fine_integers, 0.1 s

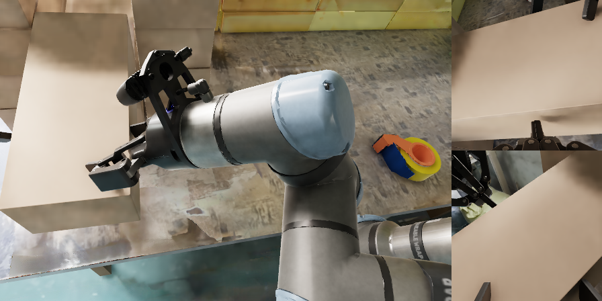R 337 55 355, 39 65 -65, 72 -66 -22, 88. L 388 203 349, 19 -67 -72, -95 6 -30, 0. Camera 85 7 754, 47 -24 -85, -25 -96 13
33708,5537,35495,-23075,-8781,-8918,8760,38803,20331,34948,17042,-20445,9770,0

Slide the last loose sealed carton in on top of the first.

39738,5094,35091,-23071,-8843,-8951,8760,44702,19602,34537,16887,-20812,10572,3
